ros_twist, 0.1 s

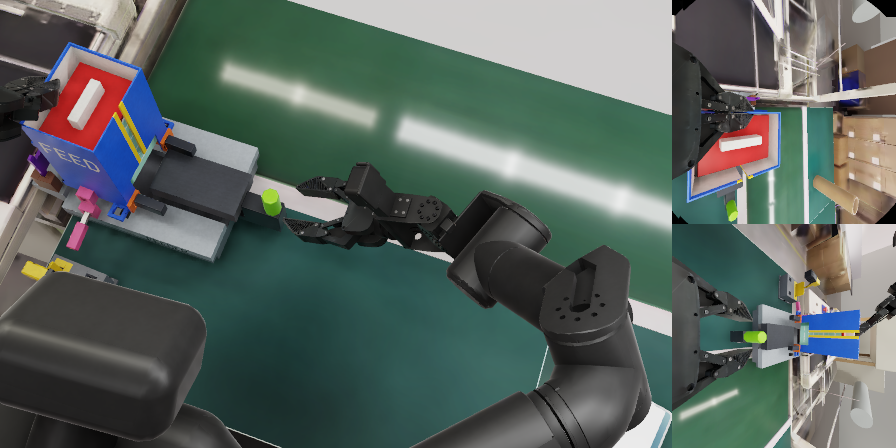R 418 -26 147, 1 86 -50, 100 0 1, 51. L 412 334 294, 69 -1 -72, -3 -100 -1, 4. Camera 51 -217 1200, 32 11 -94, 34 -94 0

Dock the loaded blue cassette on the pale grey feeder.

right_twist: {linear: {x: 0.000, y: 0.000, z: 0.000}, angular: {x: 0.00, y: 0.00, z: 0.00}}
right_gripper: {position: 0.051}
left_twist: {linear: {x: 0.002, y: 0.019, z: -0.019}, angular: {x: -0.02, y: 0.03, z: 0.00}}
left_gripper: {position: 0.000}
